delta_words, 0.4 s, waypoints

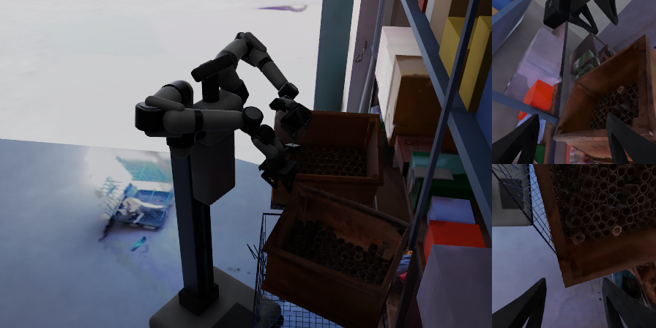R 114 935 1236, 22 98 2, 79 -16 -59, 48. L 182 877 1476, 6 16 -99, -62 78 9, 56. Base. Camera 2114, 0 56 83, 100 0 0

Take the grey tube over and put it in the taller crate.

R right 71 down 130 near 45 tipaway 7 ccw 10 tipleft 14 open 1 L right 40 down 16 near 31 tipnear 2 cw 23 tipright 7 open 1 B500500500
